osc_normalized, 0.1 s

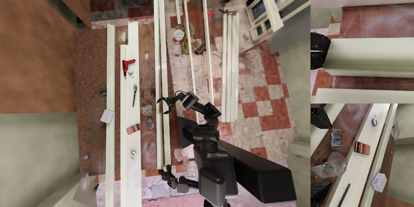R 274 -434 264, 75 33 -57, 41 -91 1, 105. L 352 256 26, 53 -4 -85, -84 8 -53, 0. Camera 318 -407 1231, -1 -8 -100, -99 12 0

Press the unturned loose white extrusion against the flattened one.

[0.000, 0.000, 0.000, 0.000, 0.000, 0.000, -1.00, 0.004, 0.009, 0.006, 0.000, 0.000, 0.000, 1.00]
